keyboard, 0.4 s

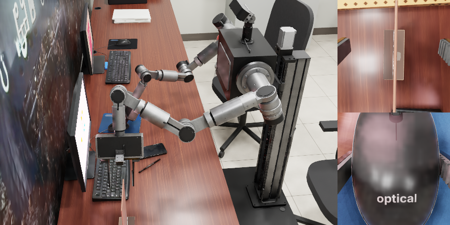R -262 1253 1707, -49 86 -16, -33 -1 94, 62. L -165 998 1025, 2 92 -38, -100 -1 -6, 74. Camera 1272, 0 56 83, 100 0 0

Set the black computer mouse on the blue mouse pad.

R> d1 r23 w25 x41 L> x1
